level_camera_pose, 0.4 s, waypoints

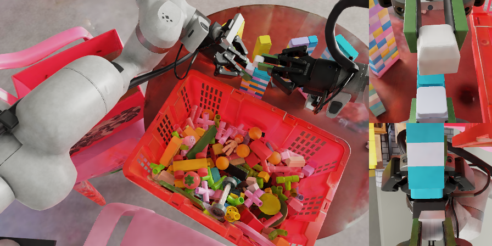R 174 631 414, -89 20 42, -42 2 -91, 23. L 146 703 431, 78 49 -38, -43 -1 -90, 24. Camera 878, -4 93 37, 100 4 0
R544658354411520542458502409023 L537676358578549462457499410024

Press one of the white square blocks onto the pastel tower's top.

R543660355413522543456502410000 L537677358578550463457499410000
